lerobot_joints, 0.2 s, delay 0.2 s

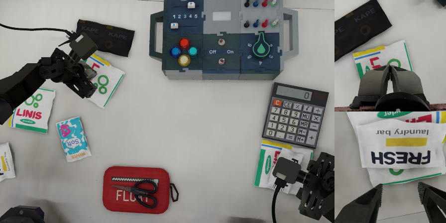R joints -39 10 51 -2 28 -105, 202 -453 57, 0 -1 -100, 93 -36 0, 46. L joints -14 31 8 -16 36 42, 474 135 75, 21 -23 -95, -71 -71 1, 0. Camera 297 -187 860, 9 13 -99, 4 -99 -13
{"right_j1.pos": -38.8, "right_j2.pos": 10.2, "right_j3.pos": 50.5, "right_j4.pos": -1.7, "right_j5.pos": 27.9, "right_j6.pos": -105.2, "right_grip.pos": 68, "left_j1.pos": -14.1, "left_j2.pos": 31.4, "left_j3.pos": 7.5, "left_j4.pos": -16.3, "left_j5.pos": 36.4, "left_j6.pos": 41.8, "left_grip.pos": 0}

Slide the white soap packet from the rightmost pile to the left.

{"right_j1.pos": -34.2, "right_j2.pos": 13.3, "right_j3.pos": 51.7, "right_j4.pos": -1.8, "right_j5.pos": 22.5, "right_j6.pos": -101.7, "right_grip.pos": 69, "left_j1.pos": -14.1, "left_j2.pos": 31.4, "left_j3.pos": 7.5, "left_j4.pos": -16.3, "left_j5.pos": 36.5, "left_j6.pos": 41.8, "left_grip.pos": 0}
